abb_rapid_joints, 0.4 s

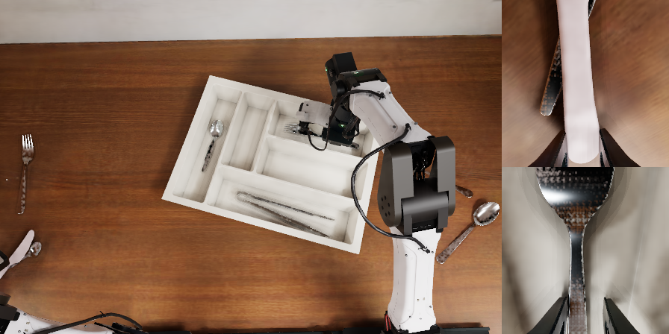R joints 9 135 107 -58 2 -63, 463 -177 17, 6 -2 -100, 95 -30 6, 25. L joints 71 114 74 -47 0 108, 114 593 13, -1 2 -100, -59 -80 -1, 20. Camera 32 29 912, 37 0 -93, -2 -100 0
T_ROB_R: MoveAbsJ [9.5,135.1,107.3,-58.5,1.8,-63.4], vmax, fine, tool0;
T_ROB_R: g_MoveTo 24.6;
T_ROB_L: MoveAbsJ [70.5,114.4,74.2,-47.2,-0.4,107.7], vmax, fine, tool0;
T_ROB_L: g_MoveTo 20.4;

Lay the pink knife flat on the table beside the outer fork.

T_ROB_R: MoveAbsJ [8.5,130.5,119.3,-75.5,0.6,-63.4], vmax, fine, tool0;
T_ROB_R: g_MoveTo 25.5;
T_ROB_L: MoveAbsJ [67.8,107.5,83.1,-61.7,0.2,98.7], vmax, fine, tool0;
T_ROB_L: g_MoveTo 0.0;
